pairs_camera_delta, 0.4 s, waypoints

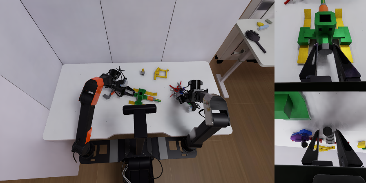R 294 40 1016, -28 5 96, -86 43 -27, 31. L -28 14 997, 89 39 22, -26 84 -47, 29. Camera 921, 1 -49 -87

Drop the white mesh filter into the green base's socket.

R: position x=+1 y=+2 z=+3 rotation rx=-0.6 ry=-0.1 rz=+0.1 grip=-31 | L: position x=+0 y=+0 z=+0 rotation rx=+0.1 ry=+0.0 rz=+0.0 grip=-6
